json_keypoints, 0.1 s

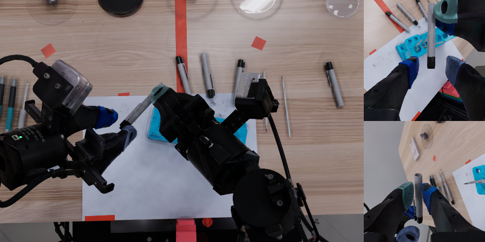R 259 31 184, 68 56 -48, -32 -36 -88, 9. L 222 78 186, 30 -70 -64, -63 -65 42, 30. Camera 157 8 698, 13 -1 -99, -3 -100 0
{"right": {"points": [177.7, -36.3, 241.4, 263.6, 36.0, 196.5, 254.2, 25.7, 171.2]}, "left": {"points": [186.0, 162.1, 263.3, 206.5, 61.6, 196.4, 237.8, 94.1, 175.5]}}

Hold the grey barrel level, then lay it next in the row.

{"right": {"points": [169.5, -28.8, 242.4, 253.9, 41.9, 193.8, 247.3, 34.9, 176.2]}, "left": {"points": [186.0, 161.9, 263.3, 206.6, 61.3, 196.5, 238.0, 94.0, 175.6]}}
